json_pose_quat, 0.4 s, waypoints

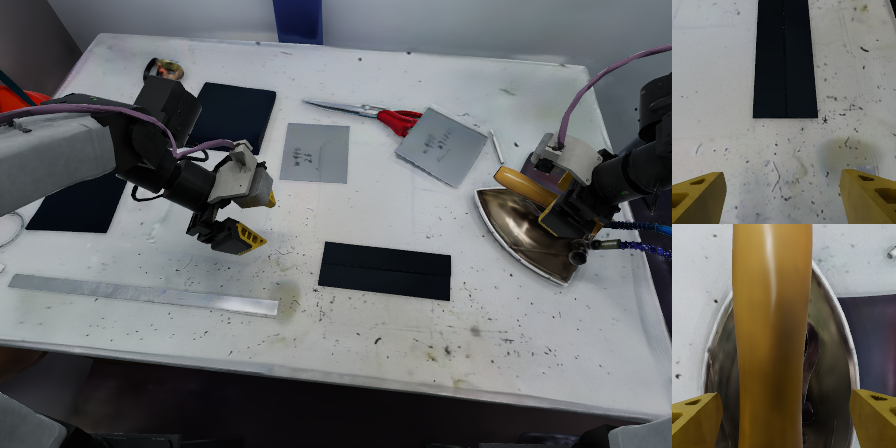R 369 -345 101, 26 23 -94, 82 -56 9, 66. L 313 103 124, -8 -73 -67, -99 10 1, 60. Camera 51 -10 600, 48 1 -88, 2 -100 0
{"right": {"position": [0.369, -0.345, 0.101], "rotation": [0.038, -0.867, -0.466, -0.171], "gripper": 0.066}, "left": {"position": [0.313, 0.103, 0.124], "rotation": [0.303, 0.616, -0.677, 0.267], "gripper": 0.060}}

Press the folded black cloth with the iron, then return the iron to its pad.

{"right": {"position": [0.343, -0.365, 0.188], "rotation": [0.035, -0.870, -0.463, -0.166], "gripper": 0.080}}
